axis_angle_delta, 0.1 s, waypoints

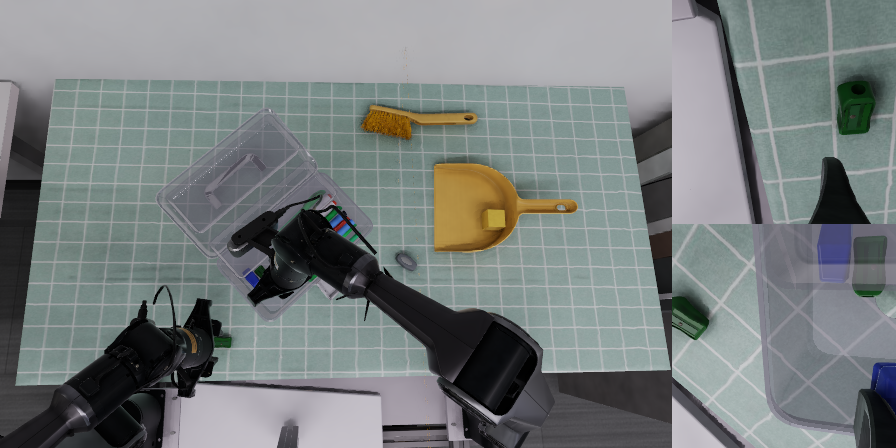R 210 53 100, -17 16 -97, 61 -75 -24, 17. L 110 172 76, -2 -16 -99, 99 -15 0, 36. Camera 147 12 868, 21 -6 -98, -1 -100 6

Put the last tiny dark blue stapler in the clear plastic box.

right position: -0.6 1.7 0.0; rotation: 0.82 0.06 0.57 2.9; gripper: 0.0
left position: 0.0 -0.1 0.1; rotation: -0.32 -0.45 0.83 0.7; gripper: 3.7
